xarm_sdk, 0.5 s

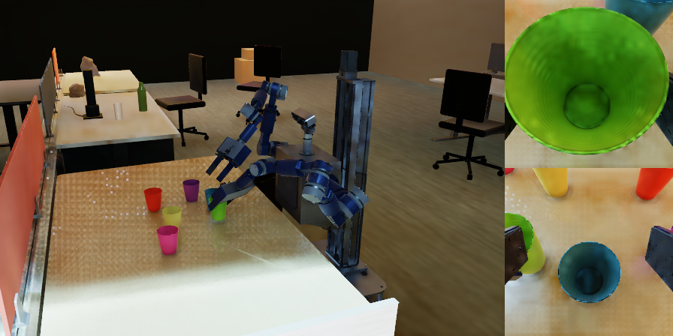R 460 -54 163, 70 15 -69, 22 -98 0, 86. L 476 60 78, 28 -66 -69, -92 -39 0, 73. Base. Camera 914 1704 854, -31 -89 -34, -94 33 0
right.set_servo_cartesian([460.5, -54.5, 163.2, 179.7, -46.0, 12.8])
right.set_gripper_position(850)
left.set_servo_cartesian([476.0, 59.6, 78.2, 179.9, -46.2, -66.7])
left.set_gripper_position(724)
base.move(0.0, 0.0, 0.0)

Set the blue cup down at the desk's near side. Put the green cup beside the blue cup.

right.set_servo_cartesian([460.4, -54.3, 163.4, 179.7, -46.0, 12.8])
left.set_servo_cartesian([470.2, 56.4, 73.2, 180.0, -46.2, -67.3])
left.set_gripper_position(506)
base.move(-0.2, 0.1, 0.0)
